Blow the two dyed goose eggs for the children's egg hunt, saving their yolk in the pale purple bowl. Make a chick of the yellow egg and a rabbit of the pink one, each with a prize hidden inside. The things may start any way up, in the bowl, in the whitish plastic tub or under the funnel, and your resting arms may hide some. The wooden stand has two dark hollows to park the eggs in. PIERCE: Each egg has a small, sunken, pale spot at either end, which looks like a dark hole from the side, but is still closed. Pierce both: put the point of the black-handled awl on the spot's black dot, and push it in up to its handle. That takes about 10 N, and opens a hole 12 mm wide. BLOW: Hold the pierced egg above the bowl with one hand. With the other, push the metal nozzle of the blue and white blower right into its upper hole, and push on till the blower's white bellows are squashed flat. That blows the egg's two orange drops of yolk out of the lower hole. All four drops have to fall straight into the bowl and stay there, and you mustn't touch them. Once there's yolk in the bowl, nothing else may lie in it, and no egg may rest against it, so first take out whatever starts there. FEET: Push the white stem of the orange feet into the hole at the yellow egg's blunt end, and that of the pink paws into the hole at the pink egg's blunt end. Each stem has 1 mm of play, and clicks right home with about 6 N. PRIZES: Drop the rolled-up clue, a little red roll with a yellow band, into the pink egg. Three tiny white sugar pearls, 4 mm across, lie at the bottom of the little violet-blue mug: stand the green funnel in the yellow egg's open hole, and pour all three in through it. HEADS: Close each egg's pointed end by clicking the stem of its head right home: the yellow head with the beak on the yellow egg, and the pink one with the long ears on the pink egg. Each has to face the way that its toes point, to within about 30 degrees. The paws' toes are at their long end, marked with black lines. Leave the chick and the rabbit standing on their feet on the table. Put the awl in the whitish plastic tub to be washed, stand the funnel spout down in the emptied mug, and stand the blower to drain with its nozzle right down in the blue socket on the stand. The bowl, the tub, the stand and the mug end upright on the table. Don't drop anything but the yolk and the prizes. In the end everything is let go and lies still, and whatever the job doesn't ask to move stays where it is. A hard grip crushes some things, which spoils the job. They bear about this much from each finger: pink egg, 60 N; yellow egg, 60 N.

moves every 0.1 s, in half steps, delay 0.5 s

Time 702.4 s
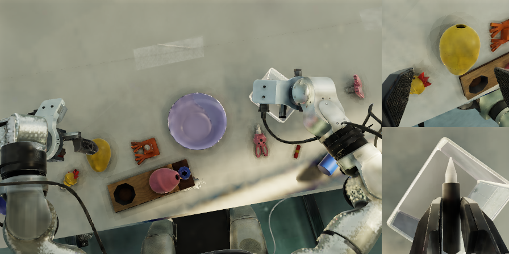C578 R547699314481594528503472596017e572646259 L439688278533594503594467502077e438633241

R505462483 L526492514542570518500
R506448477 L511488520544594533500
R502448474498496500500 L497494510541596539500
R509460465494488497539 L497498504538598540500
R515470458493482493539 L499498504538600540500
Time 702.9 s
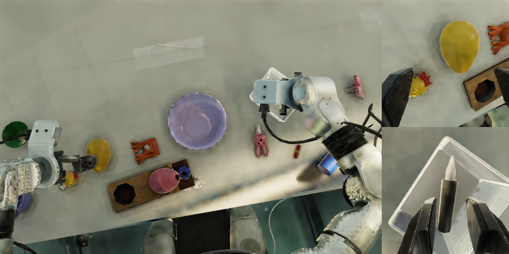C578 R548699314481594527503473596029e572645258 L442688274532590529595469491077e429632223

R524484449492472489525 L501498504536600540500
R527496441490464486506 L502498502536600540500
R536506435488460486500 L498498502536598540500
R539510431486458484500 L498498500536600540500
R539510431486458486500 L498498500536598540500
